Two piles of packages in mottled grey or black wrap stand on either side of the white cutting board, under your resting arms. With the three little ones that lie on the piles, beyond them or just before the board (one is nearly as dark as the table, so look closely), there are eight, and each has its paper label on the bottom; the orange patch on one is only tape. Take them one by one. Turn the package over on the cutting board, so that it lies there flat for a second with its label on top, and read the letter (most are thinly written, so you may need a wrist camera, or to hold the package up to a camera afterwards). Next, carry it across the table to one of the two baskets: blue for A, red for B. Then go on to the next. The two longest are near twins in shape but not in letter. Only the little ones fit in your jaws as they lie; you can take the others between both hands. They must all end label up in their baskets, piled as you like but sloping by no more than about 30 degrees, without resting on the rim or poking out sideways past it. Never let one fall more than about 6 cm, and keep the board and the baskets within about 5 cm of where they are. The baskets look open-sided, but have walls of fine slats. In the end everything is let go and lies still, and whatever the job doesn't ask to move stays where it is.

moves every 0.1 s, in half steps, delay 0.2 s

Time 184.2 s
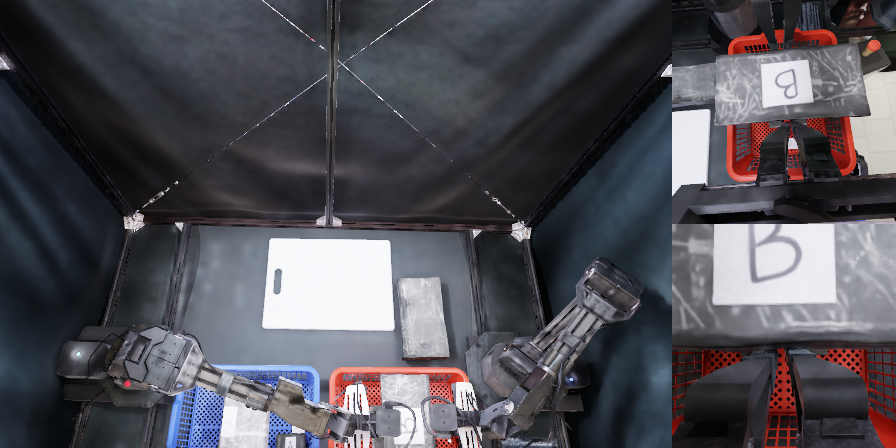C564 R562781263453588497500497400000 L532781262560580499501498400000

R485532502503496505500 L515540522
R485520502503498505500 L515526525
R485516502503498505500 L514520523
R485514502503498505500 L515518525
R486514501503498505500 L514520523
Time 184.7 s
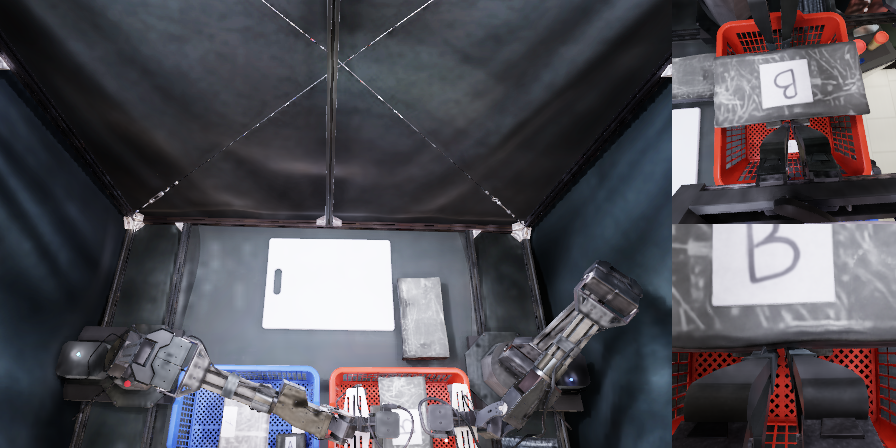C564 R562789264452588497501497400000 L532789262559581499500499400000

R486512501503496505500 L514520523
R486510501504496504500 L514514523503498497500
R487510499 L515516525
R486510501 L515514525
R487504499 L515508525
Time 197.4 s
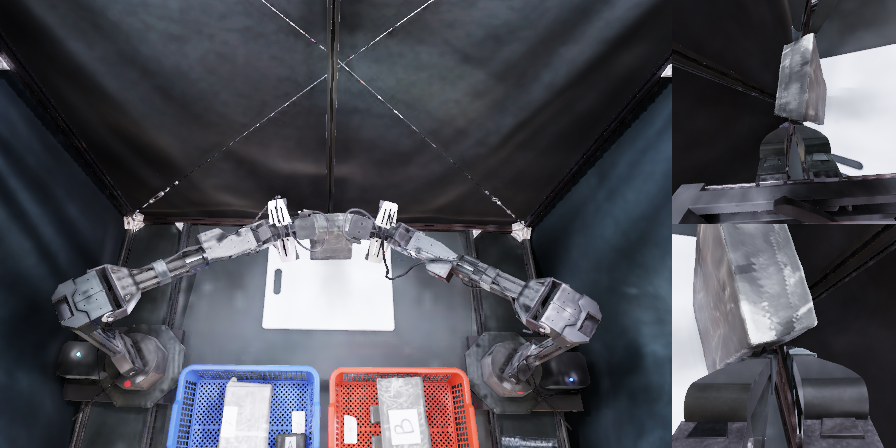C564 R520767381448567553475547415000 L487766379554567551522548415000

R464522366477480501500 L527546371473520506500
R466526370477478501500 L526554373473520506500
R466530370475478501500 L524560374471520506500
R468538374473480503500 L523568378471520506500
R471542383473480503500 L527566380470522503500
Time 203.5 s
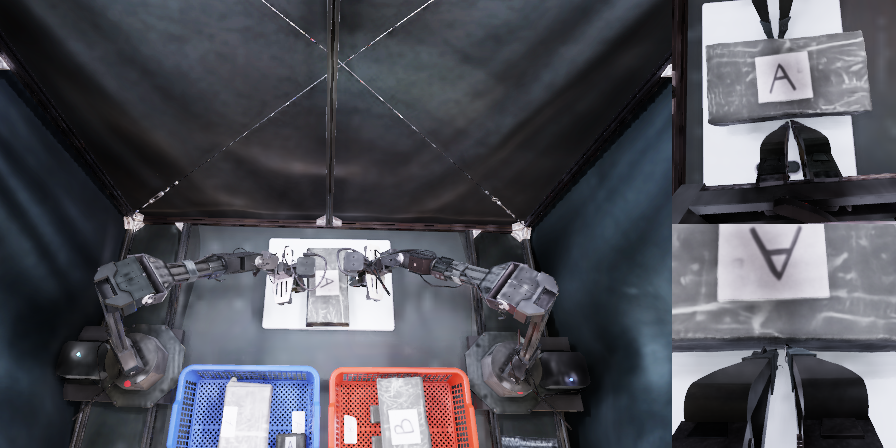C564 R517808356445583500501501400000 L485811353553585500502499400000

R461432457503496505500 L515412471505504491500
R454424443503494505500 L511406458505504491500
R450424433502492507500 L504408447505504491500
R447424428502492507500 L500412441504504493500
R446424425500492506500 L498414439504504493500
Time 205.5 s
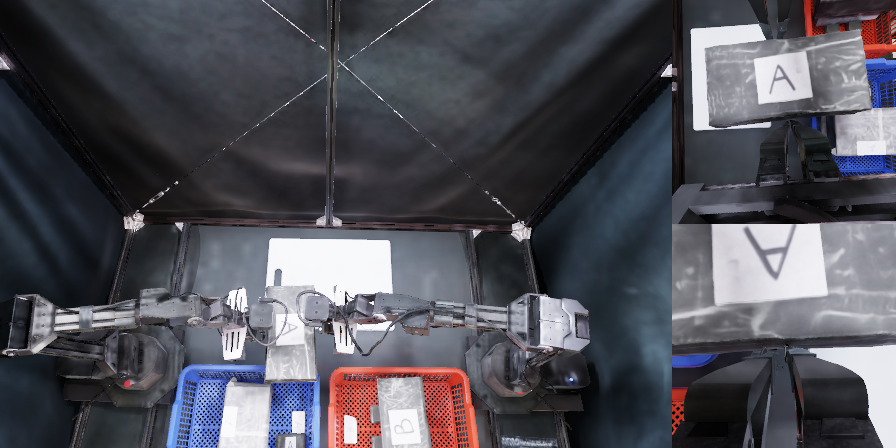C564 R495771313445583500500500400000 L463773309550587500503499400000

R437484406500494508500 L482486430503502494500
R438488407499496507500 L482490430
R440490406499496507500 L481492432504504496500
R441492410500496508500 L482494433504504496500
R441494413500496508500 L484496434504502496500
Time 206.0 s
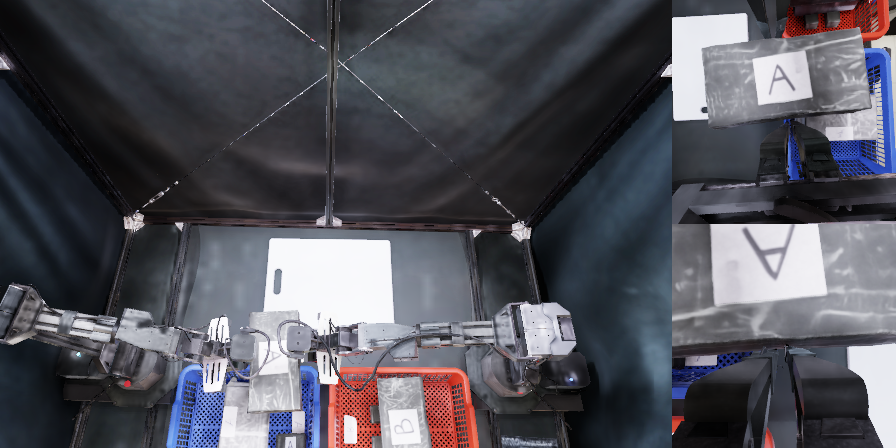C564 R487771297445583500500500400000 L455773292548588499503498400000

R443496414500496508500 L482498436504502496500
R443496414499496510500 L482500436505504494500
R445496418499498510500 L484502440505502494500
R448494424499498510500 L487502448505502494500
R457494440499498510500 L495502463507502495500
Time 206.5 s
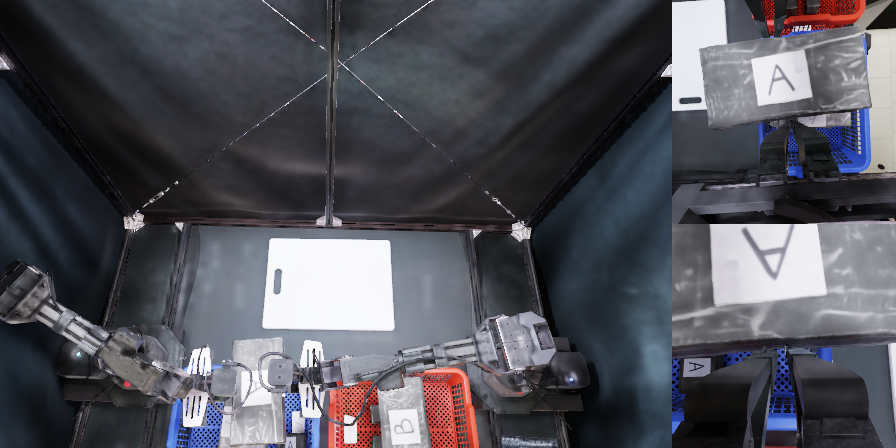C564 R478773282444583499500499400000 L446774276547588498502497400000

R463494451501496511500 L501500472508502494500
R465492455501496511500 L506500478507500493500
R467490459499498513500 L507498480505500494500
R470490462499498510500 L509496484505500494500
R471488469499498510500 L511496488505498494500
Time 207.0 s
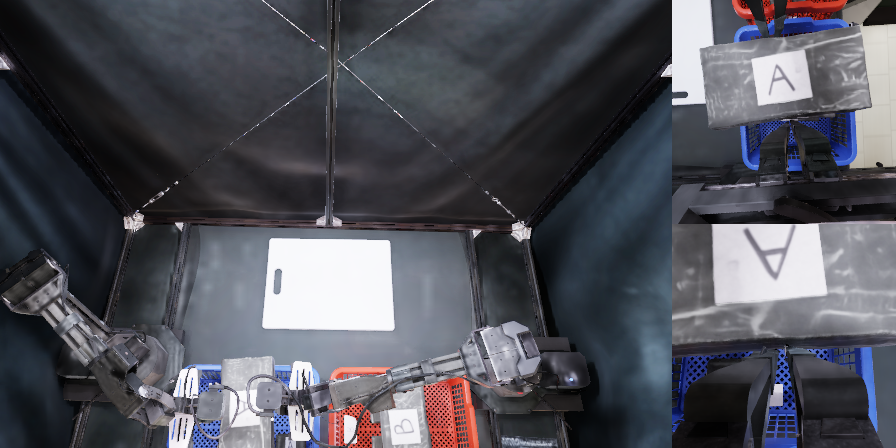C564 R473775272443582499501499400000 L441776267547589499501498400000

R476488476499498510500 L515494492504500493500
R478488477499498510500 L514492494505500491500
R476488476499498510500 L515492492504500493500
R475488474499498510500 L514494488504500493500
R476488479499498510500 L515492492504498493500
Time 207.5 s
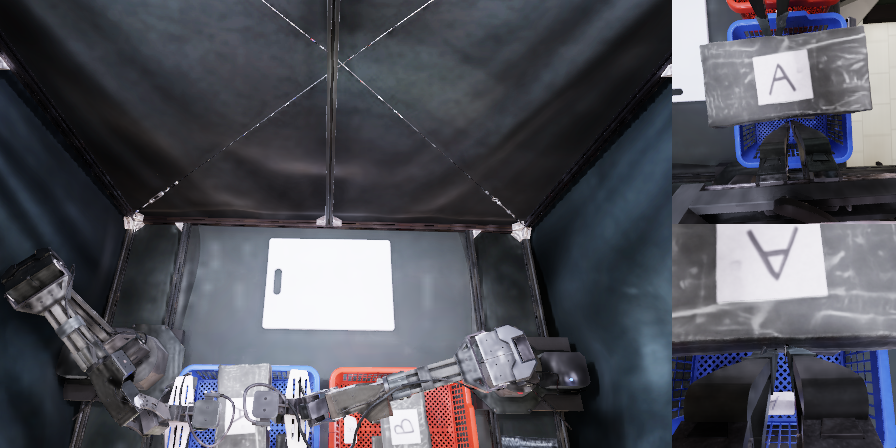C564 R471775268442581499501499400000 L439777264546589499501498400000

R478486483499498510500 L518490498504500493500
R481484485500500508500 L521490500504500493500
R482484487499500510500 L521490503504498493500
R482484490500498508500 L523488502504498493500
R484484488499498507500 L521490503504498493500
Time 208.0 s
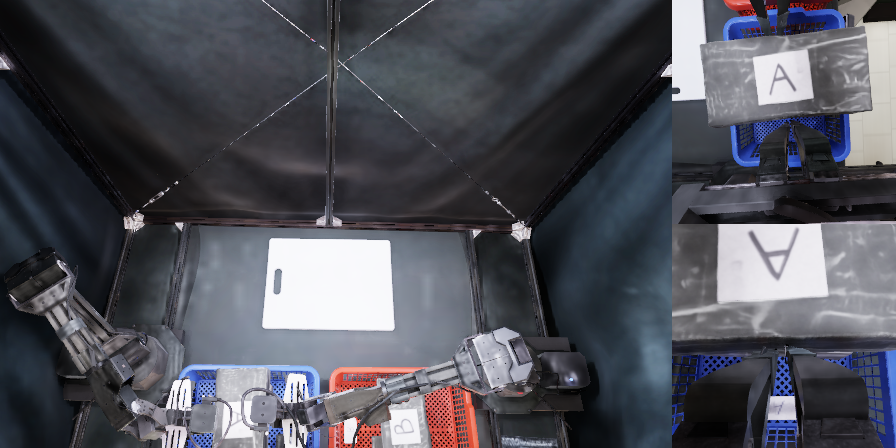C564 R470776267441581499501499400000 L438778263546589499501499400000

R484484491499498507500 L521488503504500493500
R484486491499498507500 L523486502502500491500
R484486491500498508500 L523486502504500493500
R483486492500498508500 L523486502504500493500
R484484491500498508500 L523486502502500491500
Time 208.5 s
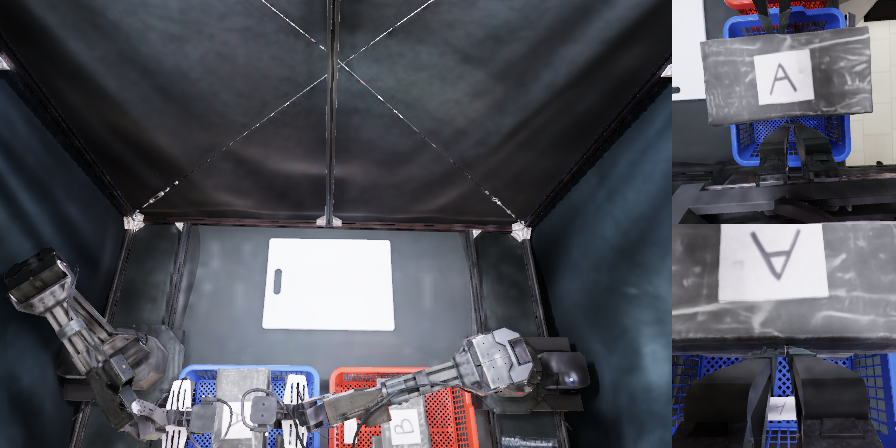C564 R470776266441581499501499400000 L438778263546589500501499400000

R484488491499498507500 L523486502502500491500
R484486494500498508500 L523488502502500491500
R485486489499498507500 L524486500502500491500
R484486491500498508500 L523486502502500491500
R484488491500498508500 L523486502502500491500
R484494491499498507500 L523492502502500491500
R484500494499500507500 L523496502502500491500
R484512494499500507500 L521508503502502491500
R485522492 L521514503504502493500
R487522494 L523514504504502493500
R490520496502500504500 L524510506504500493500
R490520496 L525508509505500491500
R489518498 L525508509505500491500
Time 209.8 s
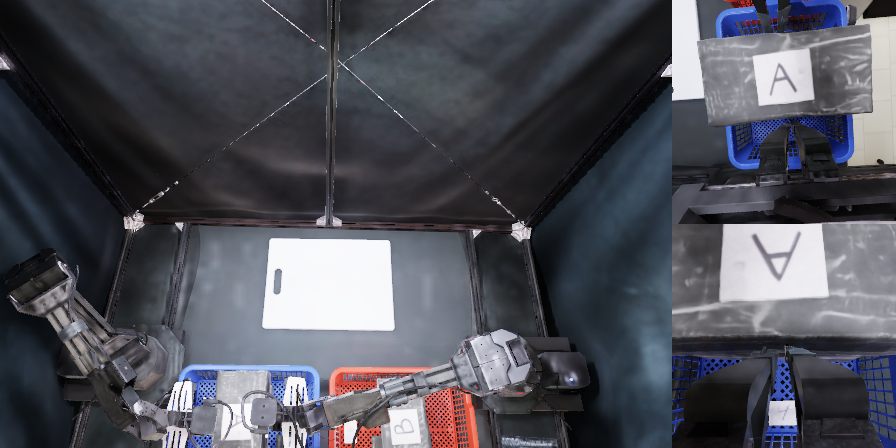C564 R469778265440580498500498400000 L438782262545589499500499400000

R490520496 L523508507502500491500
R490514496 L523502507502500491500
R490512496 L526500507504498493500
R490512496 L526500507504498493500
R490510496 L525498509505498491500
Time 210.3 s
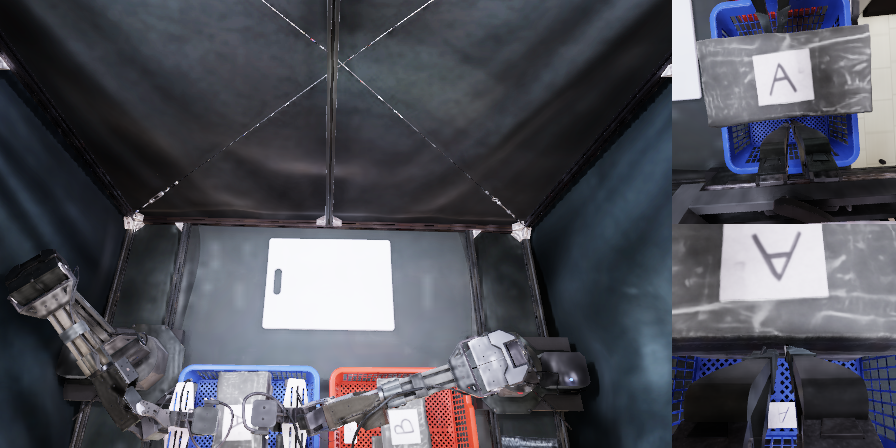C564 R469782265440580499500499400000 L437785262545589498499499400000

R490506499 L525494509505498491500
R491504498 L525492509505498491500
R490504499 L525492509504500493500
R490502496 L523492507504500493500
R490502496 L526492507504500493500
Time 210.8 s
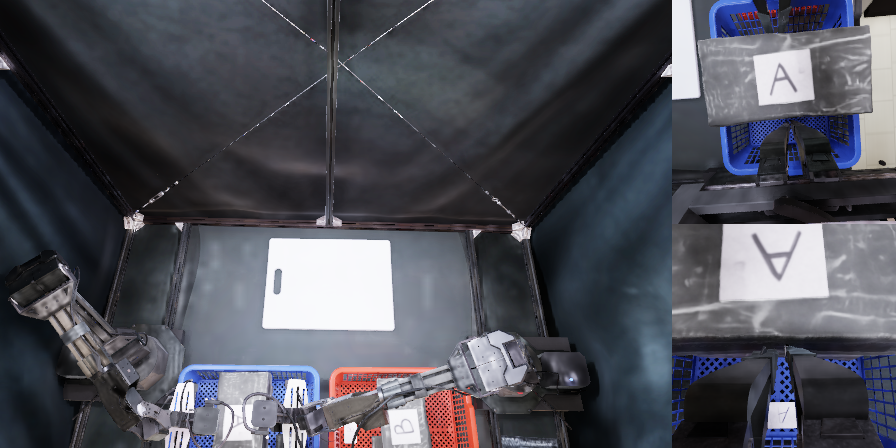C564 R469783265440580499500499400000 L438786262545589499500499400000

R490502496 L525492509504500493500
R489500498 L523492507504498493500
R489500498 L523490507504498493500
R490502496 L523492507504498493500
R490504496 L523492507504500493500
R490504499 L523492507504500493500
R490500496 L523492507504498493500
R489502498 L525492509504498493500
R490502496 L523490507504498493500
R490502499 L525492509504498493500
R490500496 L525492509504500493500
R490502496 L525492509504498493500
R489502498 L523492507504498493500
R490500496 L523492507504498493500
R490502499 L523492507504498493500
R489500498 L523492507504500493500
R493500496500500503500 L516492509505500494500
R497504495500500500500 L510488509504498496500
R508490491501498496500 L496474510
R518480489501498493500 L482462508504498498500
R526448491 L473440503
R528412493 L469420496
R535400497499498504540 L463418502501502499540
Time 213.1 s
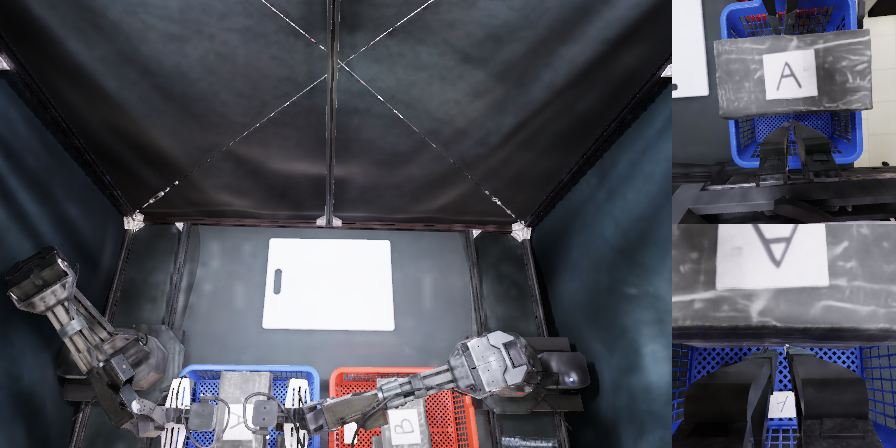C564 R472783266445583500499499400000 L435782265546589501501501400000

R542406498499498504540 L459422506501502499540
R547418499500496503540 L459430509501502499540
R550432499501496501529 L462434509501502499528
R540454498501496501516 L471450506501500499516
R530466497501496501507 L480462504501500499506
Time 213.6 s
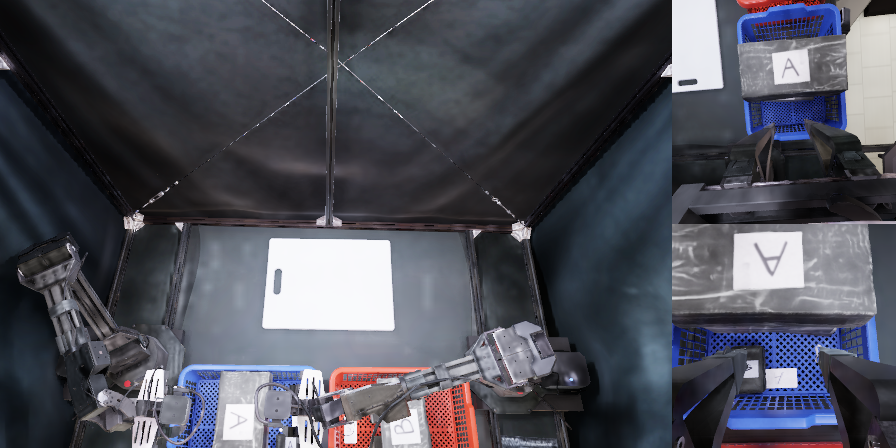C564 R480766268444583500499499400048 L426766267545589501499501400048

R518484492 L493478499
R511492491 L501486496
R507498490 L504492496
R504498490 L505492494
R502498489 L505492494
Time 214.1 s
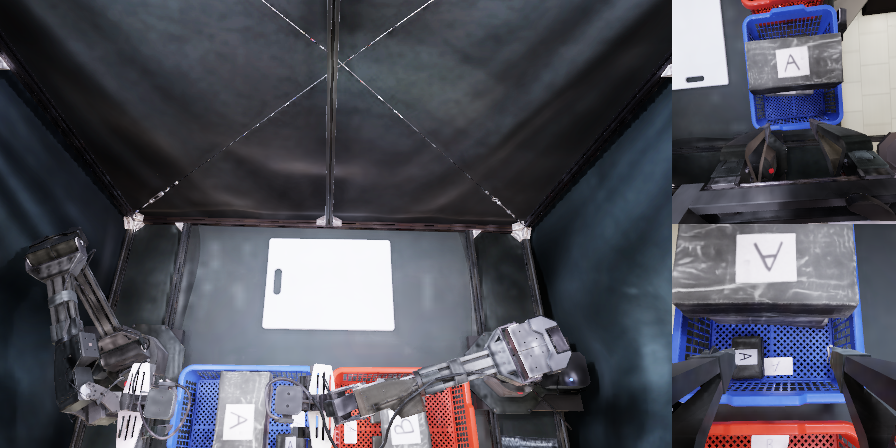C564 R484760269444583499499499400059 L422761268545589500499501400059

R504496487 L507492495
R504498490 L507494495
R503498494 L505498497
hold
hold
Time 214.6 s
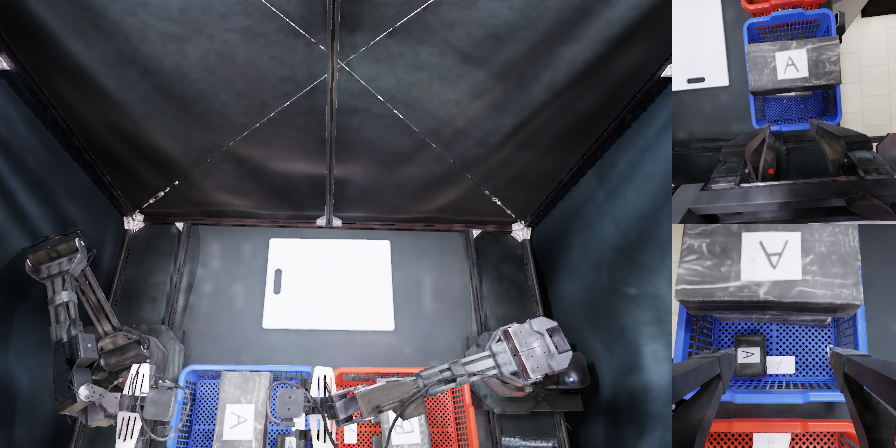C564 R485760268444583499500499400059 L422760268546589501499501400059

hold
hold
hold
hold
hold
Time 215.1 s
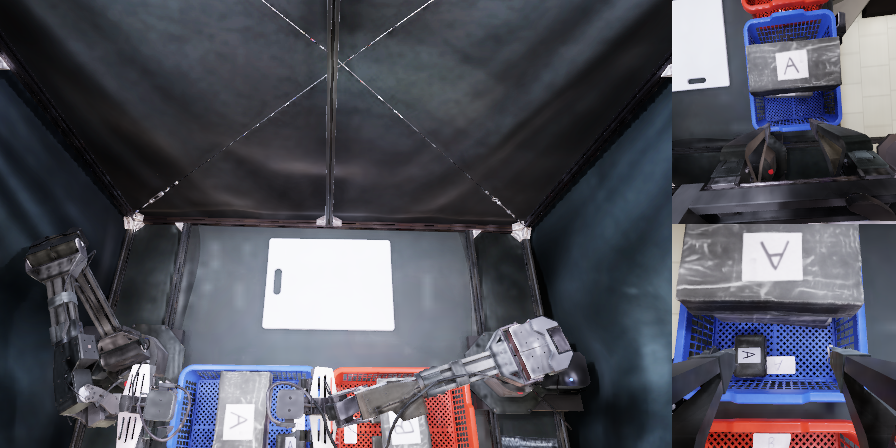C564 R485760268443582499501499400059 L423760268546589501499501400059

hold
hold
hold
hold
hold
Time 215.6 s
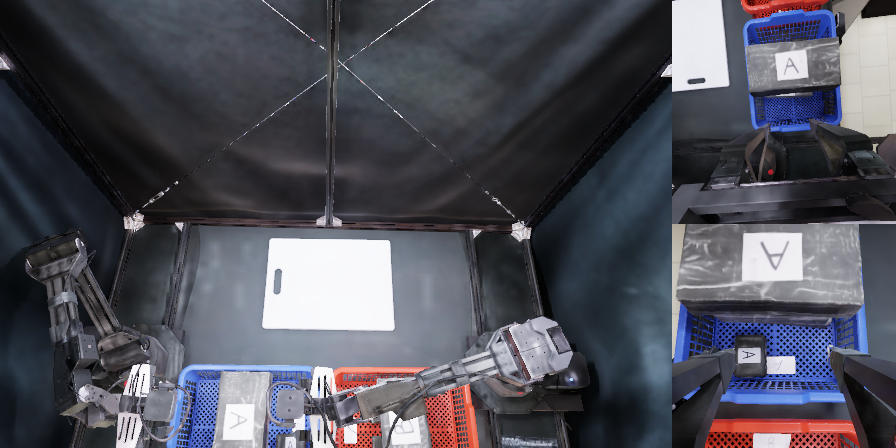C564 R485760268443582499501499400059 L423760268546589501499501400059

hold
hold
hold
hold
hold
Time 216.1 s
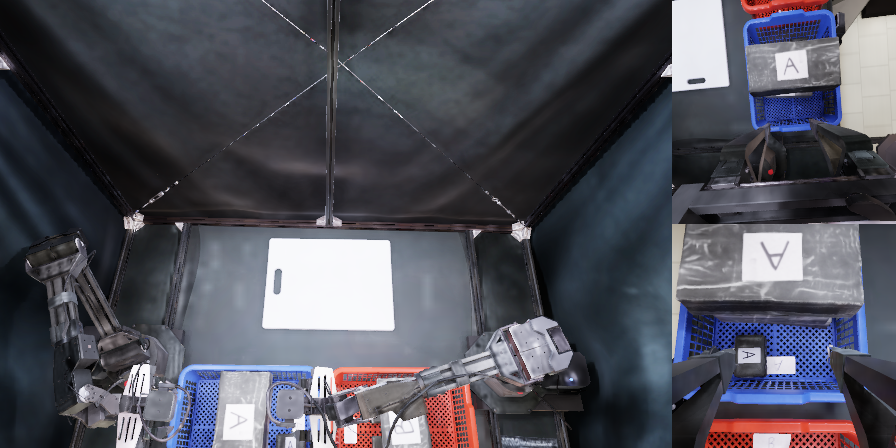C564 R485760268443582499501499400059 L423760268546589501499501400059

done
